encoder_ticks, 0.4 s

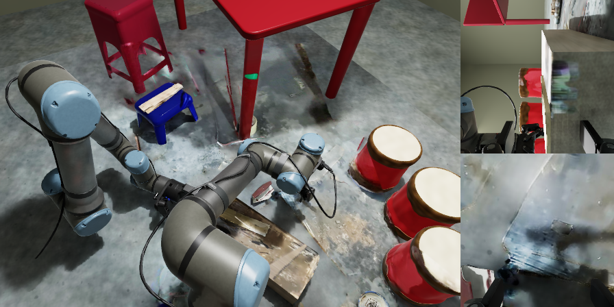R joints -62 -134 -69 -69 91 14, 725 -64 62, 0 0 -100, 24 -97 0, 88. L joints -73 -107 -149 -102 -20 -93, 414 28 99, 58 -81 0, 0 0 -100, 68. Camera 260 -400 1034, 29 51 -81, 87 -49 0
1344,528,1268,1262,3084,2210,88,1213,829,356,893,1816,991,68

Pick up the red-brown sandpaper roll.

1431,590,1159,1310,3088,2395,88,1213,829,356,893,1816,991,68
